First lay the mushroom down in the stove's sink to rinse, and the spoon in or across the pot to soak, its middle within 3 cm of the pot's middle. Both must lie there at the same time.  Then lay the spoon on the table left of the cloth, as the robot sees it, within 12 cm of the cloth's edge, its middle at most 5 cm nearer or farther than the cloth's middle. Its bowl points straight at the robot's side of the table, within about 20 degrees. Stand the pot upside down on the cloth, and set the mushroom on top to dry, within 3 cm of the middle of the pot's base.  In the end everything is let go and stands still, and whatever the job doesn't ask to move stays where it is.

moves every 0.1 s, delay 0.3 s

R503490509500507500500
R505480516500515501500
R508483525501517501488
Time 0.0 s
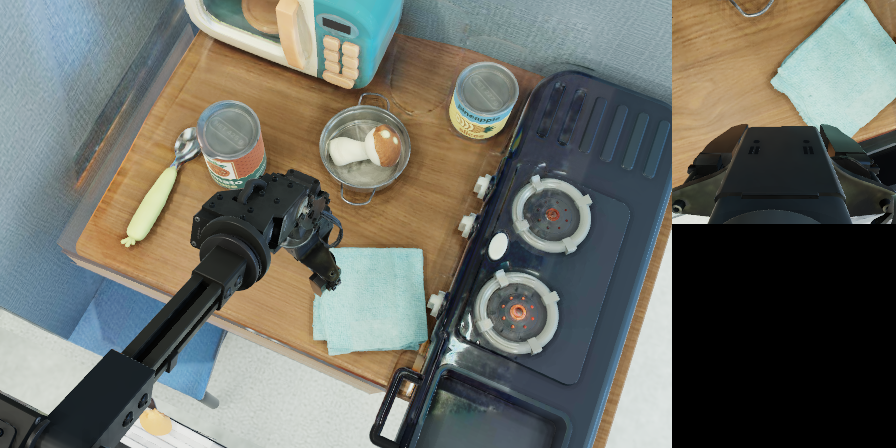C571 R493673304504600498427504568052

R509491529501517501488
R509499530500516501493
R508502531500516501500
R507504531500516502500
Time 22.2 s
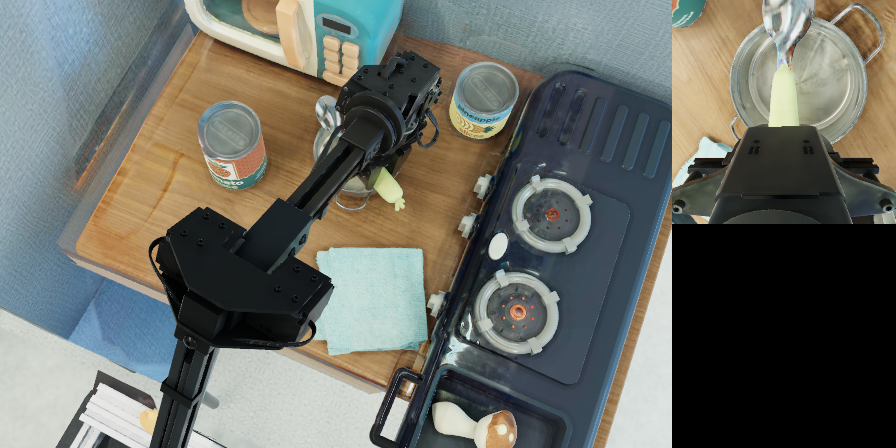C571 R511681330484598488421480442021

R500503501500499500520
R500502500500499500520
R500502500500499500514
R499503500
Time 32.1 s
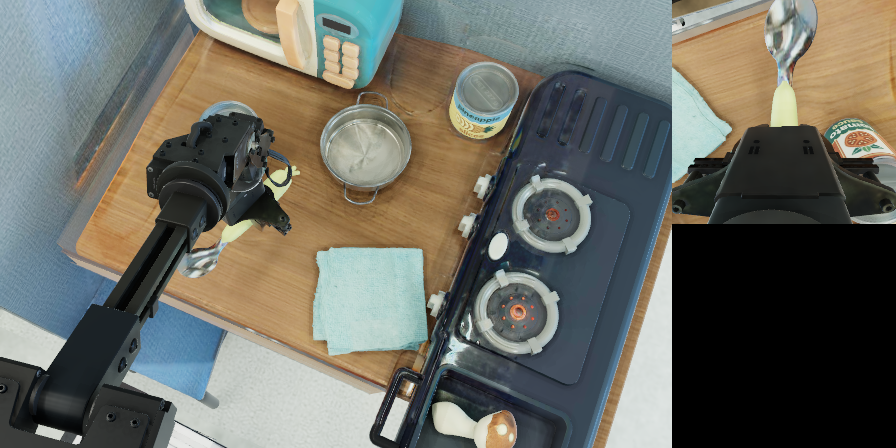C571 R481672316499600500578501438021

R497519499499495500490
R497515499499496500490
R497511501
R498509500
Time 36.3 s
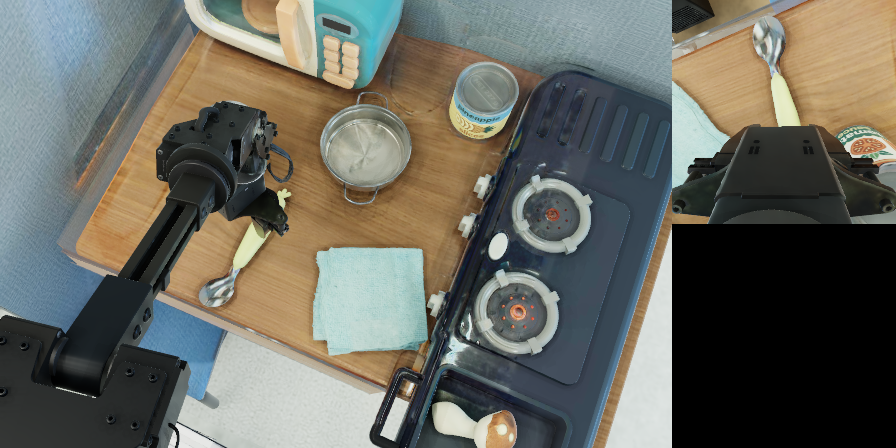C571 R481673316496599490570495428034

R510486505495518502500
R512488505495518501494
R513489506496519501494
R514491507496519502500
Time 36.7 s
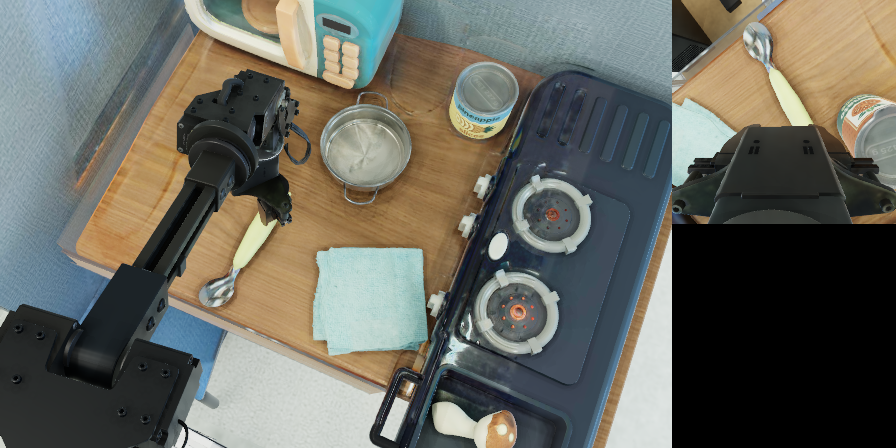C571 R484667317490598485549491413034

R515492506495519502500
R515494506495519501500
R515494506495518501500
R515495506495518502500
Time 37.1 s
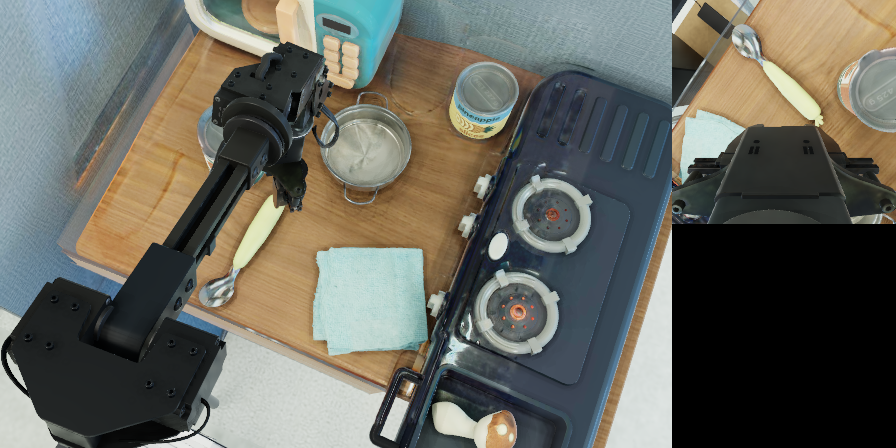C571 R489664320484597481524485404028

R515496507496519502500
R515497506496519502500
R515497506495518502500
R515497506495518502500
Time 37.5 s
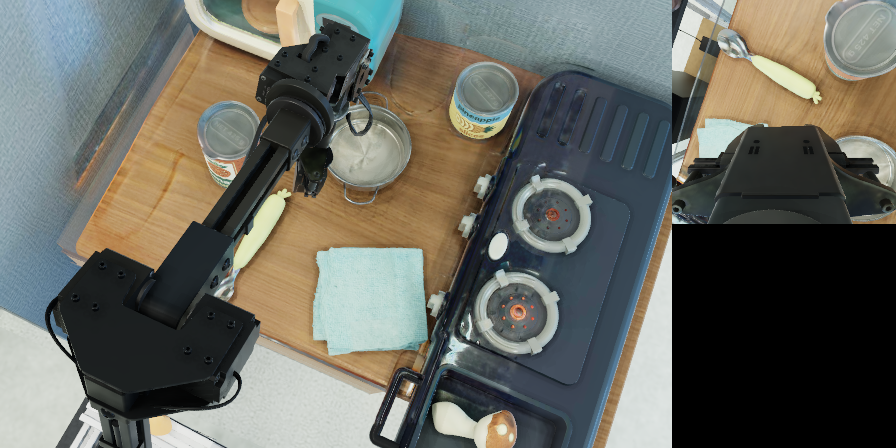C571 R495663323477595479498478402028

R515498506495519502500
R515498506495519501500
R515497506495518501500
R515497506495518502500
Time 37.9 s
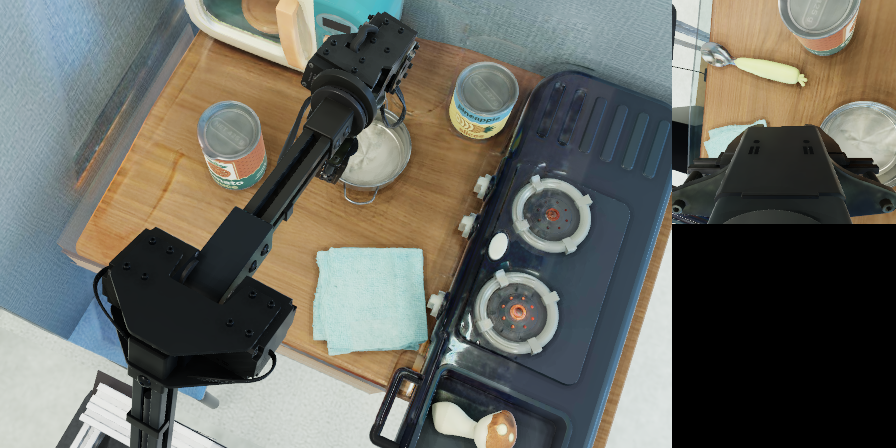C571 R500663326469593480473471408028

R515498507495518502500
R515499506495518502500
R515500506496518502500
R515500505495518502500
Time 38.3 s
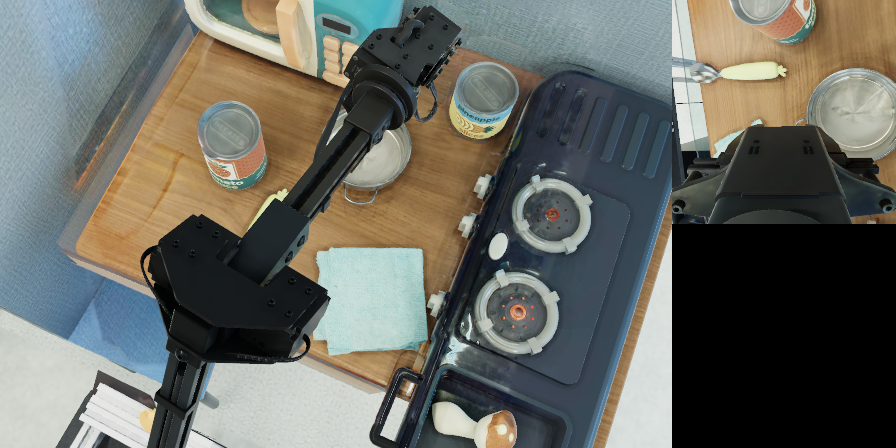C571 R506663329462591482450464421028

R516500505495518502500
R515502506495518502500
R514503505495518501500
R513505505495518501500
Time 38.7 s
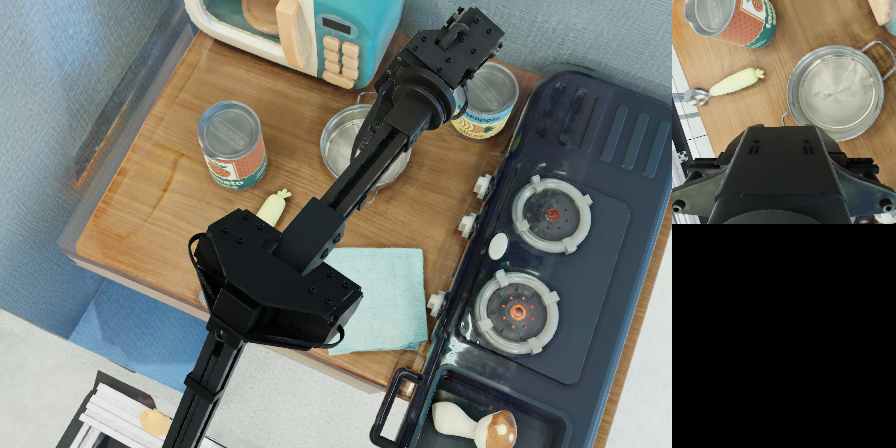C571 R512664332456589487432457440028

R512506505495518502500
R510508504495517502500
R509510502495517502500
R507509502496516501500
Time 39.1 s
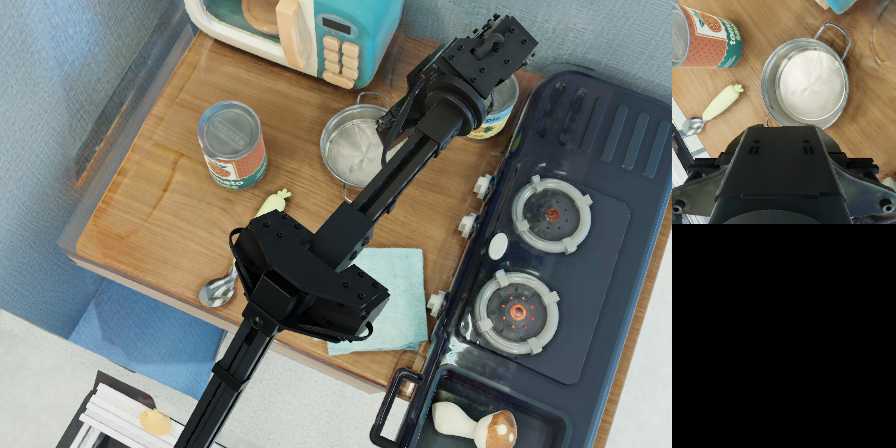C571 R517667334452587493420453464028

R505506502497514501500
R504505502498512501500
R502502501499506500500
R502502501498505501500
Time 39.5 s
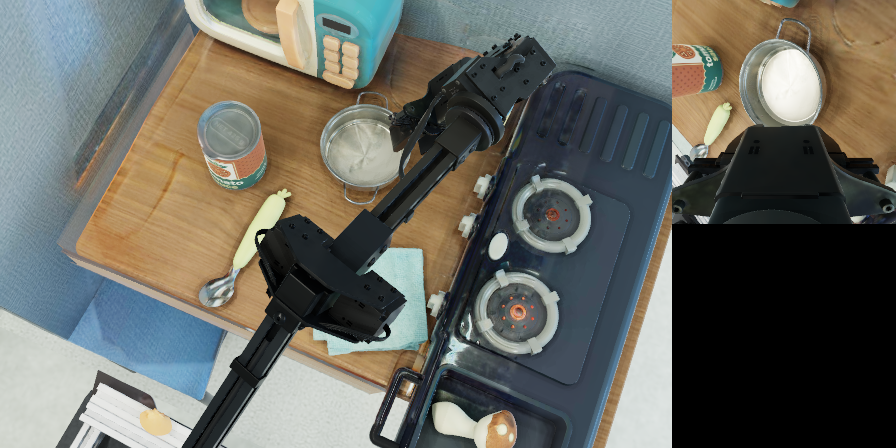C571 R520671335448585498415448488028

R503503502498508501500
R502505501498509501500
R503502502498509500500
R502500501499506500500
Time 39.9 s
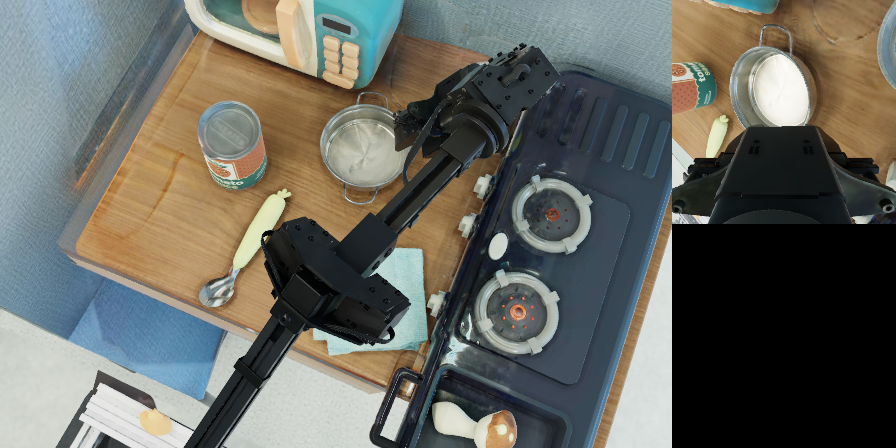C571 R521674336447585501415447499028

R501498501
R501497500
R501496500
R500496500
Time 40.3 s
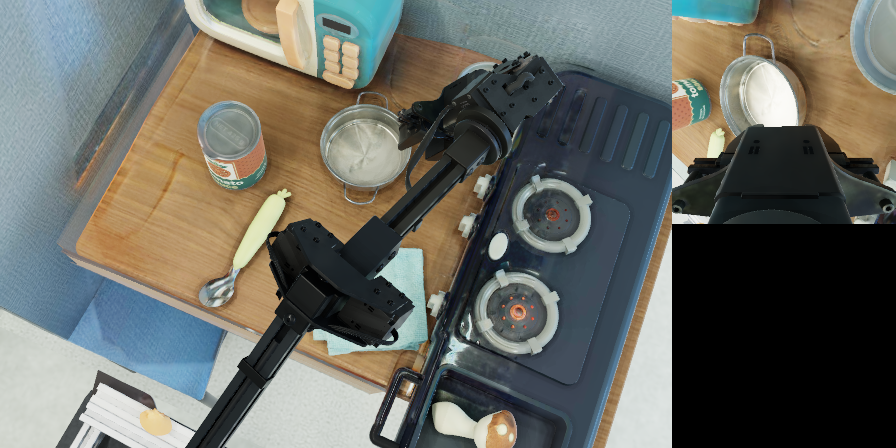C571 R522676337448585504415447507028

R500496500
R500496501
R501495501
R500495501
R500496500
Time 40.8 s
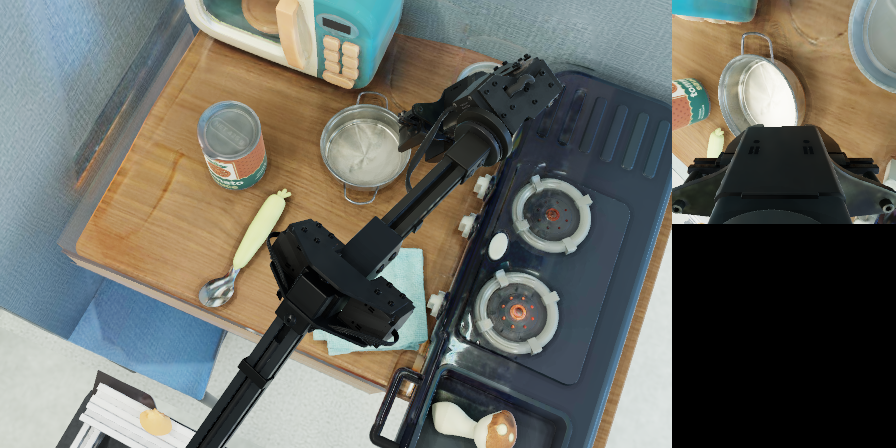C571 R522676336447585504416447508028

R500496501
R501495501
R501496501
R500496501
R500496500
R500496501
R498505504
R495514507
R491512509
R488507508
R490503506
R491501504
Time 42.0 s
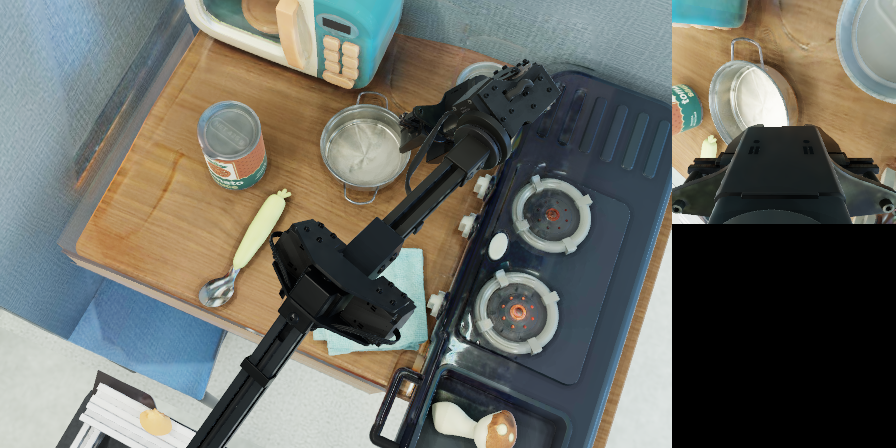C571 R523679337448585506415448509028

R494498504
R497497503
R498496503501500500471
R497495503500500500471
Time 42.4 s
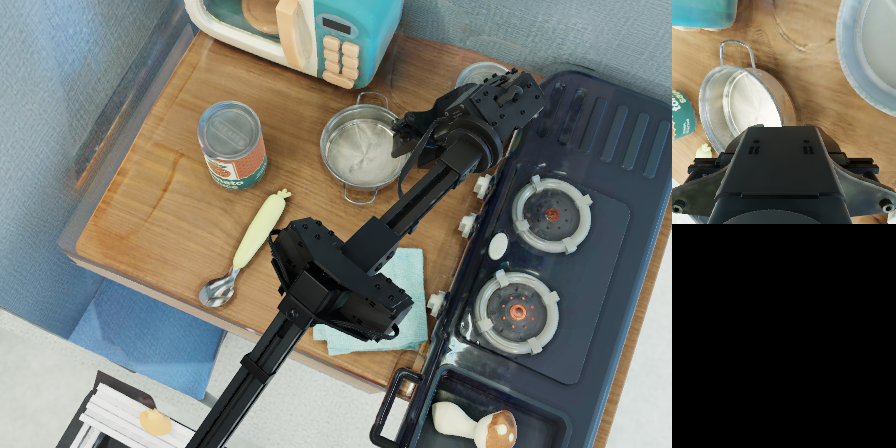C571 R521683338447585505416447511028

R498495502500500500486
R497495502501499500493
R498495502501499500493
R498495502500500500493
